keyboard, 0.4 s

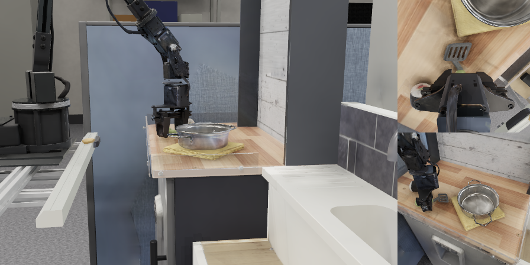R -53 165 866, -1 100 0, -70 -1 -72, 39. Camera 178, 0 19 98, 100 0 0

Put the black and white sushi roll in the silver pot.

> d5 r31 w26 k1 e5 j1 z9
